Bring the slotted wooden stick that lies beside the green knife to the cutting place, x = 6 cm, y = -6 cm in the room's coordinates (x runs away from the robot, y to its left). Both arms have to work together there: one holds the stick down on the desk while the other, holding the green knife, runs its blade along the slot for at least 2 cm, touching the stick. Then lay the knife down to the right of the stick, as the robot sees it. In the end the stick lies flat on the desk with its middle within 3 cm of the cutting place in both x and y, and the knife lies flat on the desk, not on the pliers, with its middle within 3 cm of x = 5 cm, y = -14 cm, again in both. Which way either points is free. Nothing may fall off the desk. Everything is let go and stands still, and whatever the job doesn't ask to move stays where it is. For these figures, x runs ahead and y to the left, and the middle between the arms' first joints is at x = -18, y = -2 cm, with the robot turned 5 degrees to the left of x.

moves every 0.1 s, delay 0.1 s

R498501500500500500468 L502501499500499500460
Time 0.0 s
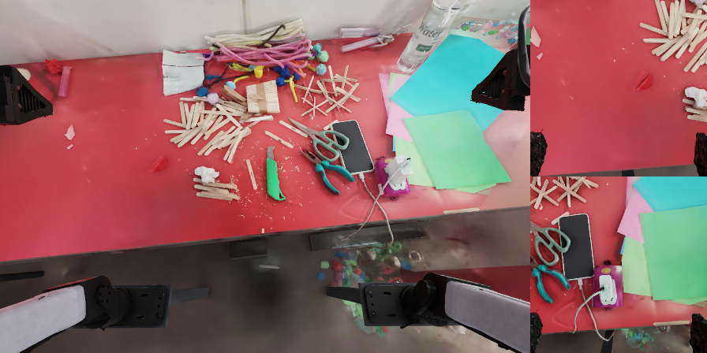C566 R585569310499587549600501501094 L409569307500588547600500501094

R495503501501500500468 L504502499500499500460
R482510502503498499483 L513509496502497499460
R469516503506497499500 L521514494504495499479
R452521505510496500500 L534521489507492497489
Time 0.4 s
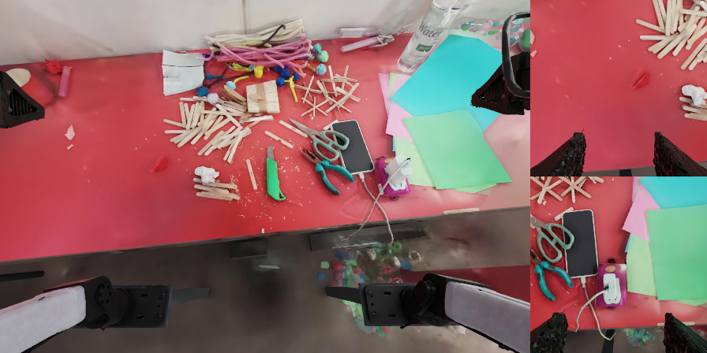C566 R576576310495588547600502508062 L415575305502589545600497500035

R444523508515497500500 L539523489511489496500
R437528513516498502500 L543528490513487494500
R435531518517500504500 L543530493515486492500
R435532523517504507500 L542532497515484489500
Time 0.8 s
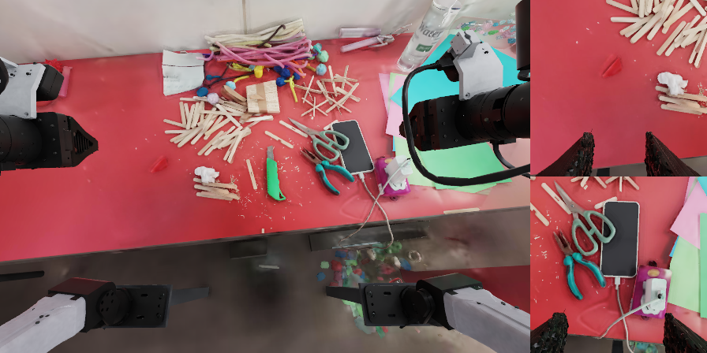C566 R556589308488586549598501521062 L431587298506587549600493500035

R435532525517507509500 L541532500515483487500
R436532526516511510500 L539533502514481486500
R435536527514513511500 L540534503513480484500
R435541527513515511500 L539536503511479485500
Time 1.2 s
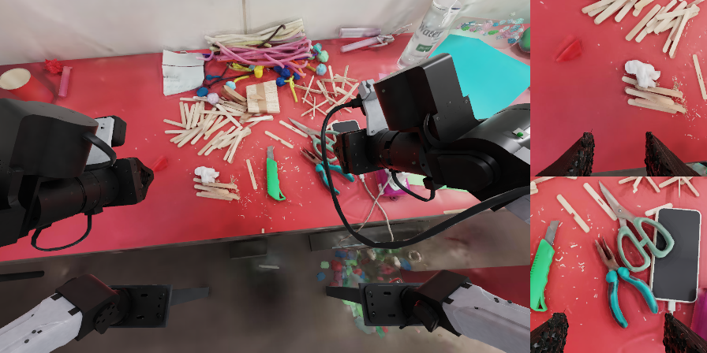C566 R533606310484582555597503524062 L446603292510584554599484506035

R436544526512516511500 L538537504510478485500
R440544525511515509500 L535538505507480491500
R443543523510514508500 L533540505504482496500
R455535520508511505500 L526533507503487501500
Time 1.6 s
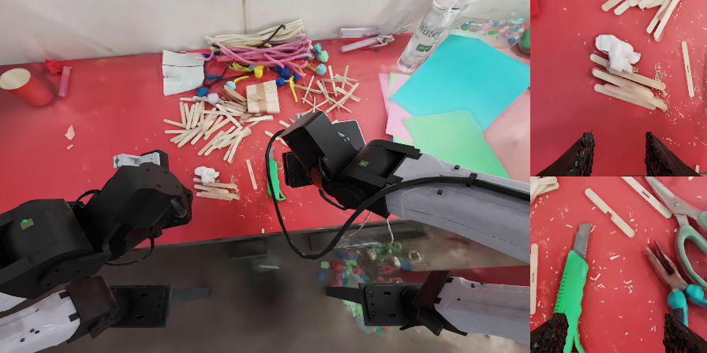C566 R513627312486581557598504517062 L459619289509583555596478517035

R463526519507509504500 L519528506502491504500
R474506520507507504500 L509513507504493503500
R480493519508506505500 L504505507504495503500
R488488514507505504500 L500497507504496502500
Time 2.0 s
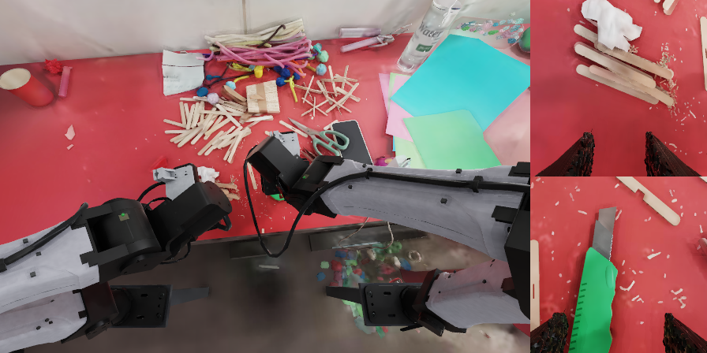C566 R505637314488581558599504514062 L464629289503585552596484522035

R492489511506504503500 L499495507504497502500
R494491509505504502500 L499494507505497501500
R495492509505504502500 L499493507505497501500
R495492509505504501500 L499493506504497501500
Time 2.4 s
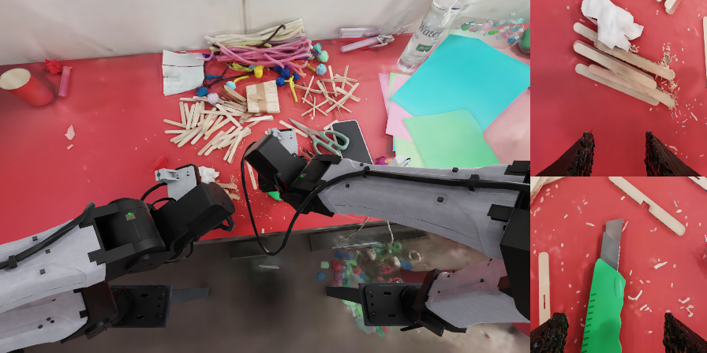C566 R505636315488580559599505513062 L465629289502585553596483523035

R495492508505503501500 L498494506504498502500
R496493507504503501500 L499494505503498502500
R498496505502502501500 L499495504503499501500
R500498503 L500496502
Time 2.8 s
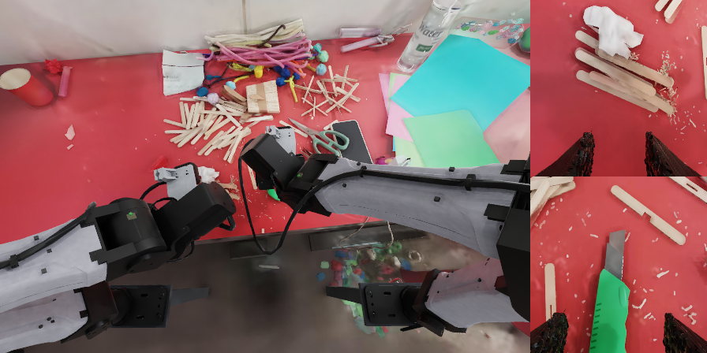C566 R503634317489578562599506511062 L465628290501583555596483524035

hold
hold
hold
hold
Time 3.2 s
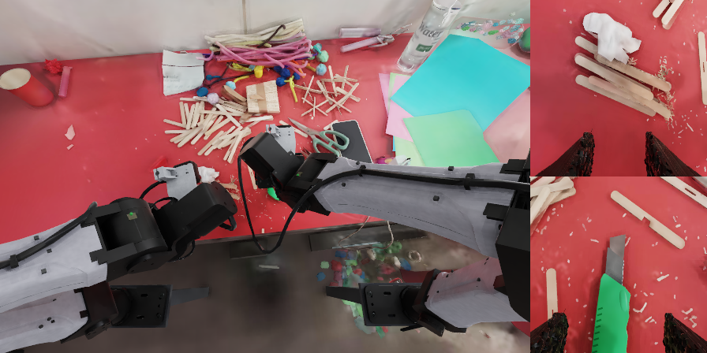C566 R503634317489577562599506510062 L464628291500583556596484524035

R499508498498500498500
R496515497497501497500
R497521497496501495500
R499524495496501494500
R502519495496500495500
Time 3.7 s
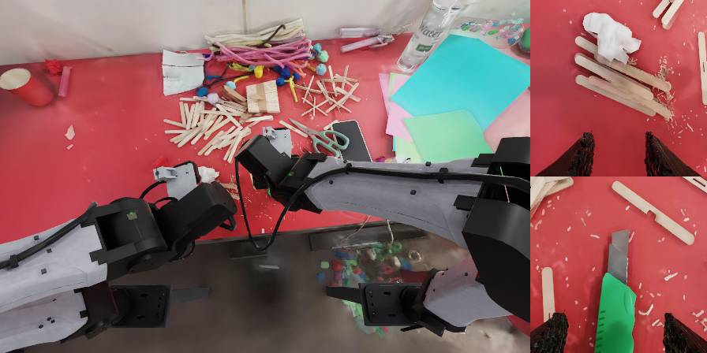C566 R502640317492580560600503509062 L464628291500583556596484524035

R503515496497500496500
R502510497498500497500
R502508497498500497500
R501507497498500497500
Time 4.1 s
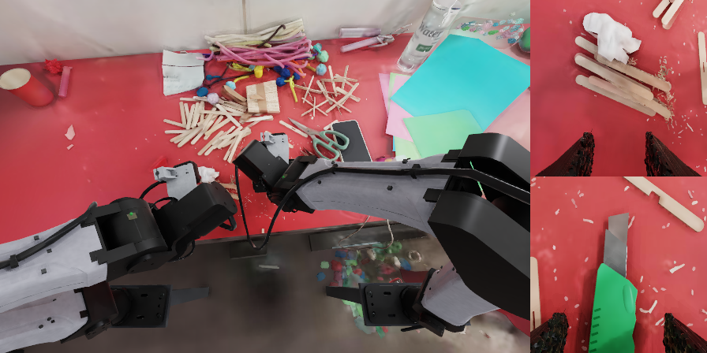C566 R502643317494581559600501509062 L464628291500583556596484524035

R502506497498500497500
R502505497498500498500
R503505496498499498500
R503504496498499498500
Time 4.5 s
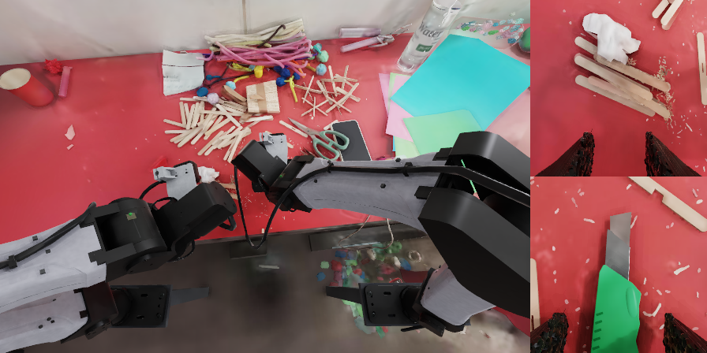C566 R502644317495581559600500509062 L464627291500583556596483524035

R504504496498499497500
R503504496498499498500
R503504496498499497500
R503504496498499498500
R503504496
R503503496
R503503496
R503503496
R502502497
R501502498
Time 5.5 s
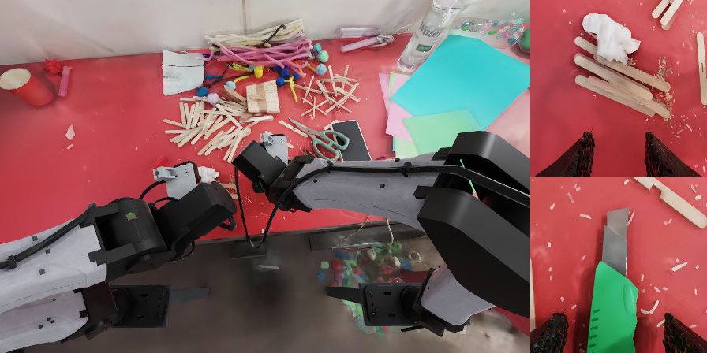C566 R502644317496581558600499509062 L464627291500583556596483524035

R501502498
R501501498
R500501498
R500501498
R500501498
R500501498
R500501498
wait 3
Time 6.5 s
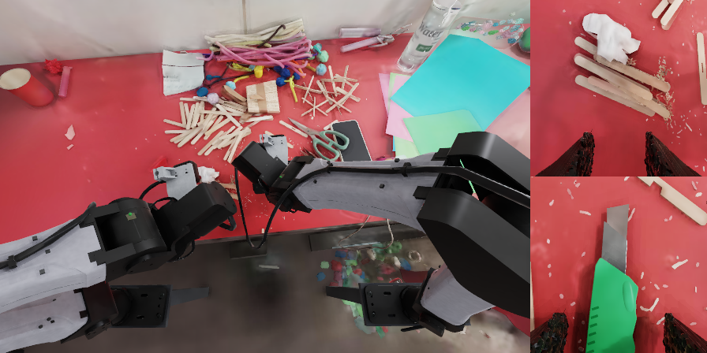C566 R502645316496582557600499509062 L464627291500583556596483524035

hold
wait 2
R500500500500500500460
R500500501501500500460
R501500501500500500460
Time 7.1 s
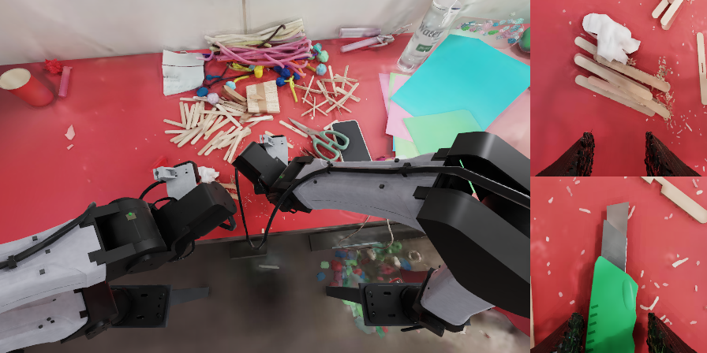C566 R502645316496582557600499509034 L464627291500583556596483524035

R500499501501501500466
R500499501501501500466
R500499501501501500466
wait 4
R501491501
R501483501
R503478501
R503472501
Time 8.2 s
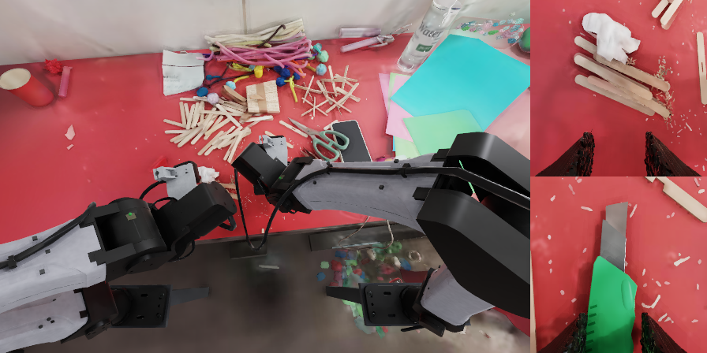C566 R503645315496582557600498510034 L464627290501583556596483524035

R515467493500497504490 L503500502499500501500
R525463486499494508490 L507500505
R537471476496489512490 L519502513498500503500
R541482474493485515490 L529507521497499505500
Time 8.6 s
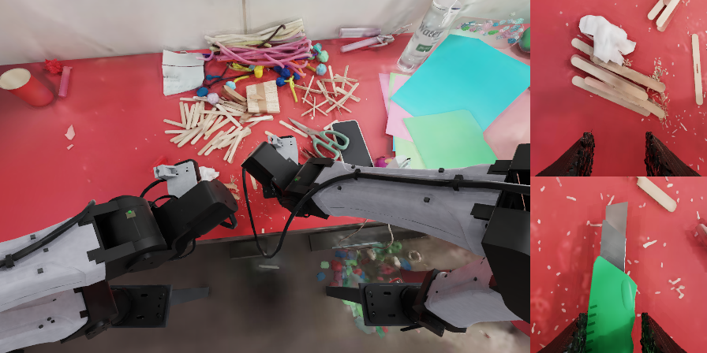C566 R515637308491584553599502514034 L468626293500583556596484524035

R538494473492481516490 L538512527497499506500
R530498474492478519490 L540514529497499505500
R512494482495479519490 L538519528497499505500
R498490489498481517490 L537524528497499505500
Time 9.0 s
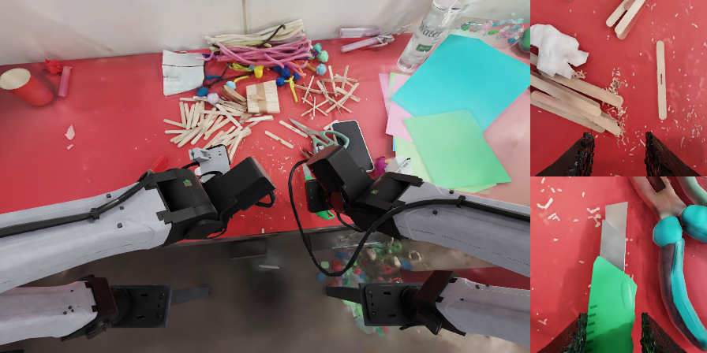C566 R531640299478589541596514523034 L483629302497584554596488524035

R485487498502485514490 L529535522496499507500
R483487501503489512490 L521543517494499509500
R485486505504493510490 L509539510495499508500
R487485507505495509490 L502530505496499506500
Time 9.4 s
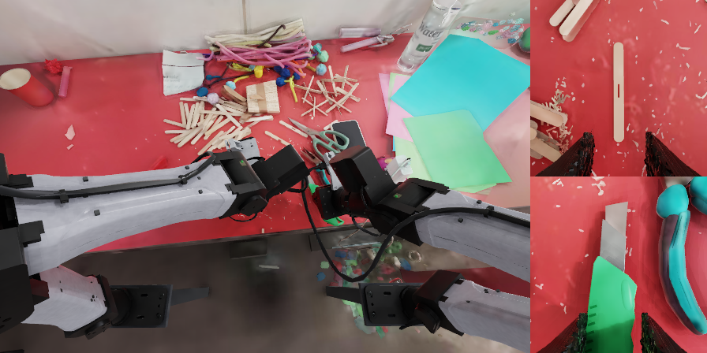C566 R530641296470588536593519531034 L491638307491586550597496524035

R488485508505496508490 L497520502497500504500
R489485509505497508490 L497517502498500504500
R491488508505498506490 L497517502498499504500
R493491506503499504490 L497518502498499504500
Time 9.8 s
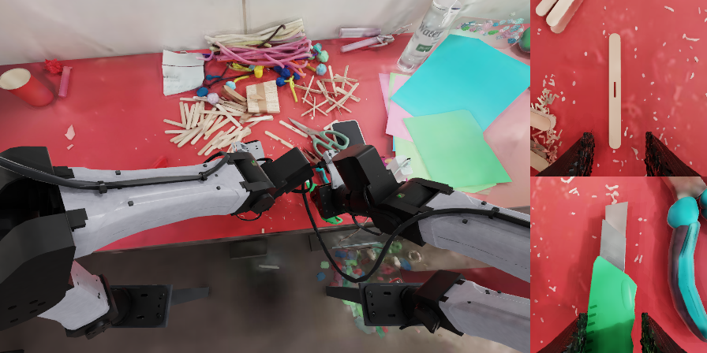C566 R528638298465586538592522533034 L491640307490586549597497524035

R496495503502499502490 L496518502498499504500
R498498501 L496518502498500504500
R499498501 L496518502498500504500
L497517502498499504500
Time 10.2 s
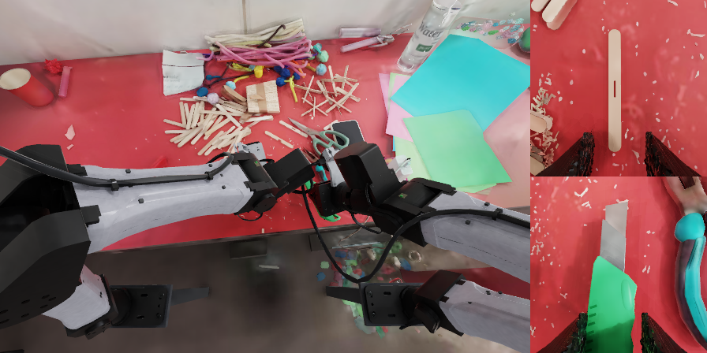C566 R527637299463584539591524535034 L491641307489587548597499524035

L497515502498499503500
L497514502499499503500
L495513501499500503500
L495513501499500503500
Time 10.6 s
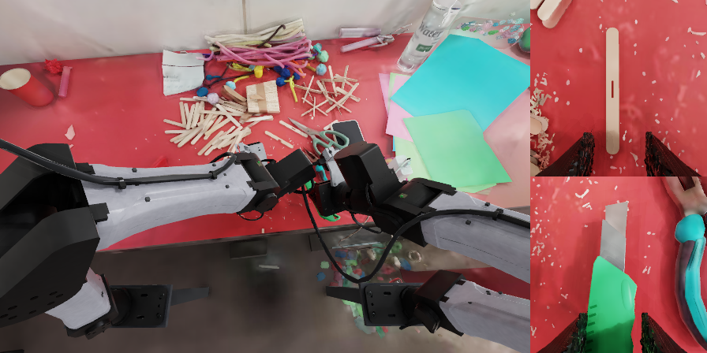C566 R527637299463584539591524535034 L492642307489587548597499524035

L495513501499499503500
L495512501499499503500
L496508501
L497503502
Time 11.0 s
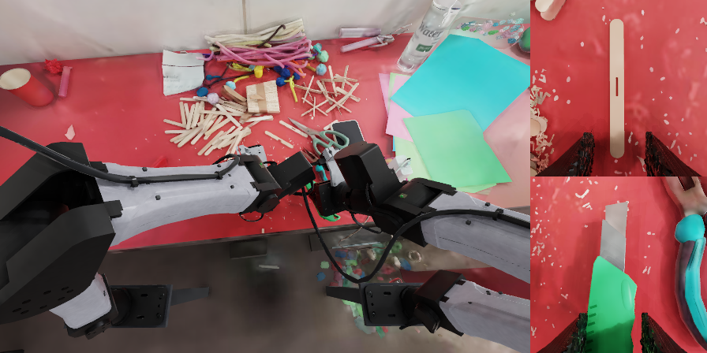C566 R527637299463584539591524535034 L491645307486587547597502524035

L498501503
L498501502
L498501501
L498501500
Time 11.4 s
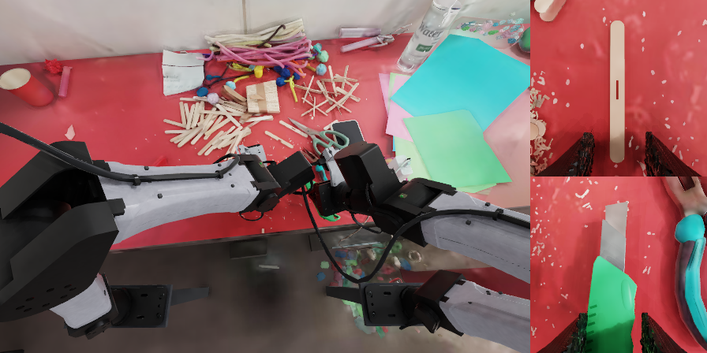C566 R527637299463584539591524535034 L491645307487587547597501525035

L498501500
L498501500
L498501500
L498501500
L498501500
L498501500
L498501500
L498501500
L498501500
L498501499
L498501499
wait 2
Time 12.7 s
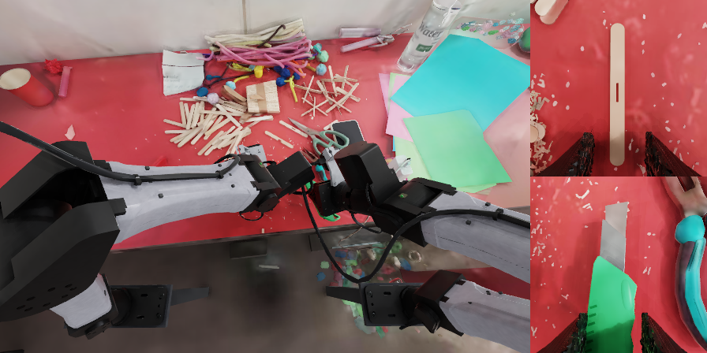C566 R527637299463584539591524535034 L491645308486587548597501525035

hold
hold
L500500499499501500472
L500500499499501500472
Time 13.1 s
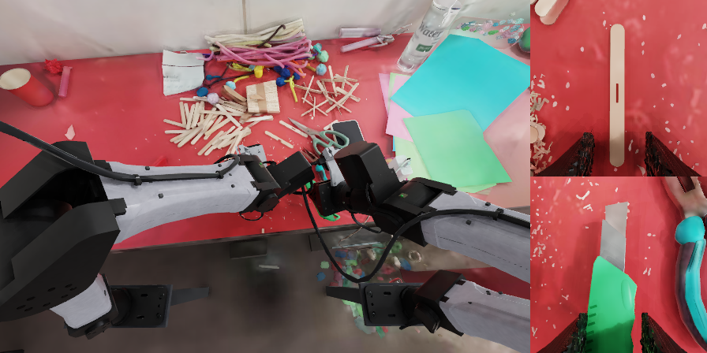C566 R527637299463584539591524535034 L491645308487586548597501525019

L499500498499500500488
L501500498
hold
L501500498
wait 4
L501490499500501497500
L501479499502501495500
L501479499502501495500
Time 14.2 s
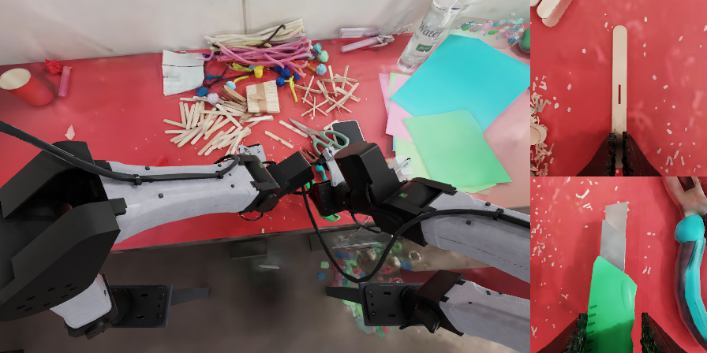C566 R527637299463584539591524535034 L490645307487587548597501525007

L502480501502501495500
L504479503503504496500
L502480504503508497500
L500476505503519497500
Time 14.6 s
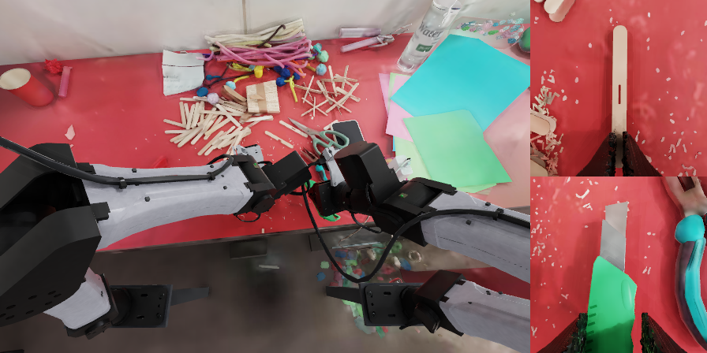C566 R527637299463584539591524535034 L489644306488588547597501522007

L500472507504529496500
L500469510505544494500
L503467512506556493500
L514470512507566492500
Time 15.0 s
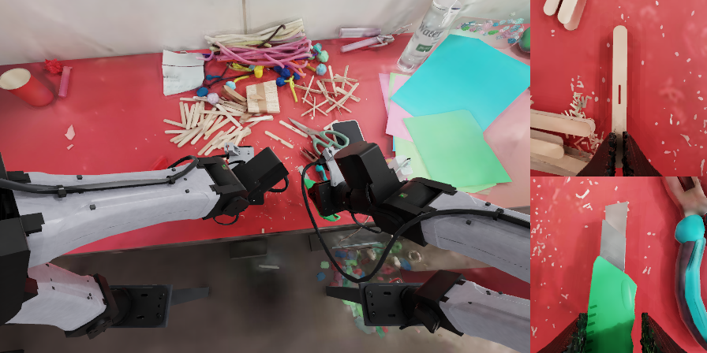C566 R527637299463584539591524535034 L481641304502590543600502490007

L527473510507574492500
L541478506508579491500
L546481502508581491500
R500500500496500504490 L548483499508582490500
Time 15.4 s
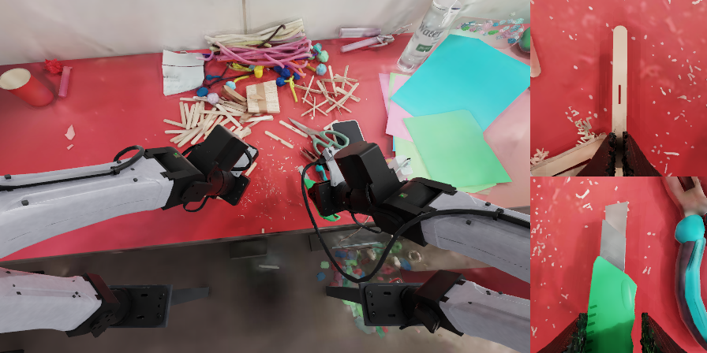C566 R527637299463584539591524535034 L483639305531591528572497431007

R500500499493501508490 L549485500507582490500
R500499497485501517490 L545487497506581490500
R498499492477501525490 L539489492505581491500
R496497486471500531490 L533492486503580492500
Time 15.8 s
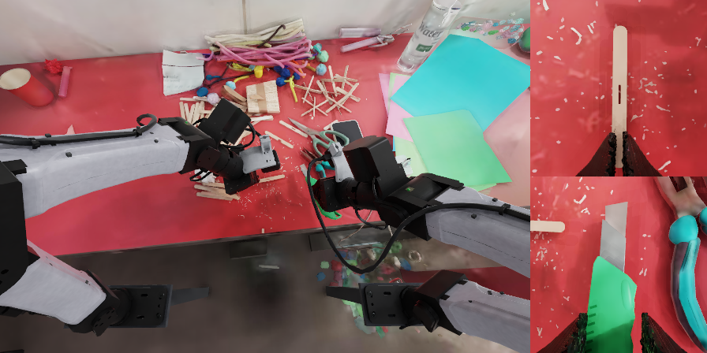C566 R529636300455582534589537528034 L495639307546589499505496400007

R493497478468498534490 L528494483501579493500
R491495471470497531490 L523495479499574495500
R491492468473497529490 L519497474498570496500
R491490468481496521490 L514497470496558497500
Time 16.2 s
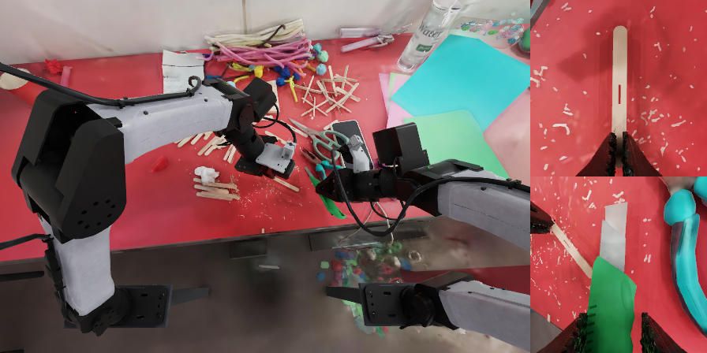C566 R530634297433573516575565513034 L504640309537588472439501421007

R494491469486497514490 L510498468495548498500
R495494468489497508490 L503498472494533500500
R497494468492498506490 L501498478495521500500
R495500466492498504490 L499497483496512500500
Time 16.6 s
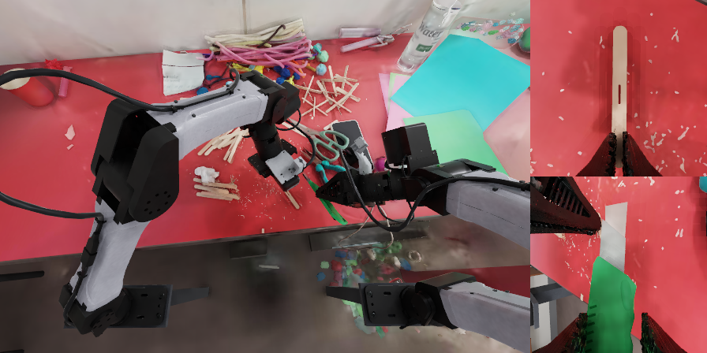C566 R529629294427567513568573512034 L508642304525587458414500450007

R493506465490499503490 L499496487497507500500
R488511468490499502490 L501498490497505501500
R486513472491499502490 L502500491497504501500
R485513478493500501490 L502502491496503501500
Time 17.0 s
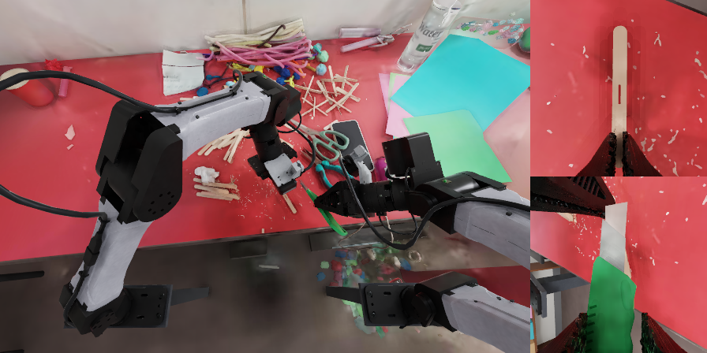C566 R526629286425566508566574510034 L507642303523587456412500453007

R486512485495502501490 L503503492497503501500
R487511490497503501490 L503503493497502501500
R489511493498503500490 L504502493497502501500
R491511495499503500490 L505505500501503501500
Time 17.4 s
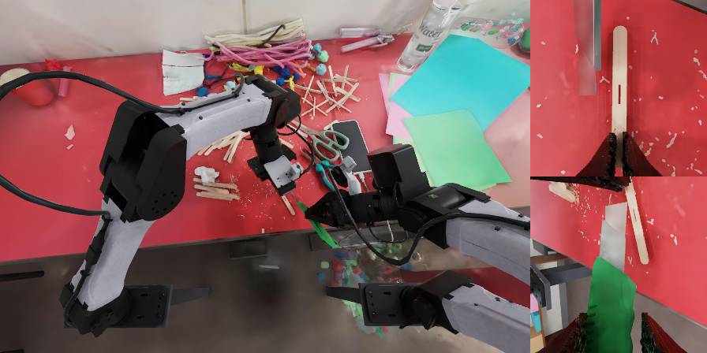C566 R520631281425566505566575508034 L506644302522587455411498454007

R493510496 L506508506505503501500
R497510497 L505506506505503501500
R499509497 L506504505504503500500
R501508497 L506504505504503500500
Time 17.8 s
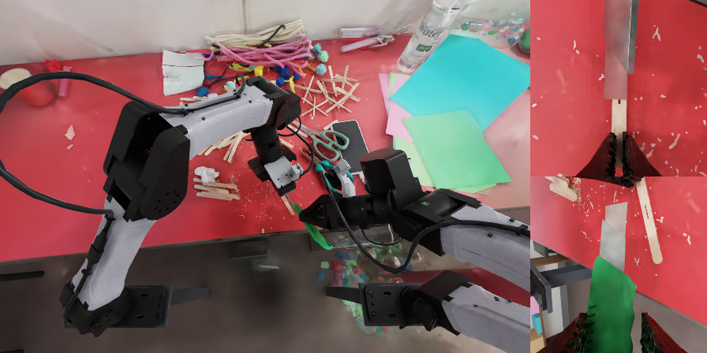C566 R519631281424565506566575507034 L506645303521587455411498454007

R501509496 L506504505504503500500
R502509495 L505504504504503501500
R502509495 L505504504504503501500
R502507496 L504503503503502501500
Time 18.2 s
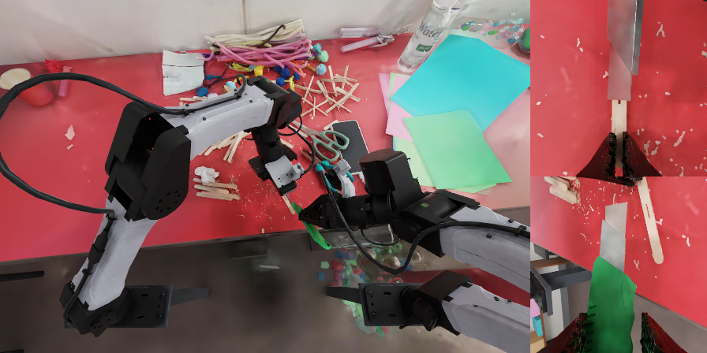C566 R519632281425566506566575506034 L507645304521588457411499455007

R500504499 L502503501
L500503500
L499503500
L500503500
